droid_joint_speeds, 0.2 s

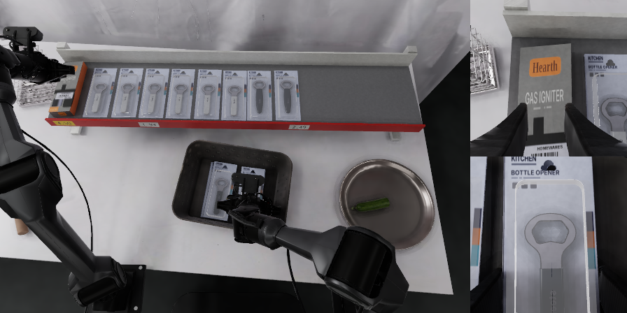R joints 62 110 -57 -42 39 100, 240 -18 21, 46 -4 -89, -5 -100 1, 68. L joints 28 122 -120 -18 64 30, 498 510 213, 55 1 -84, 4 -100 1, 27. Camera 1 -5 881, 40 4 -92, 7 -100 -1

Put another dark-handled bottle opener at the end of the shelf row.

[0.00, -0.04, -0.02, 0.04, 0.04, -0.06, 0.38, 0.00, 0.00, 0.00, 0.00, 0.00, 0.00, 0.73]
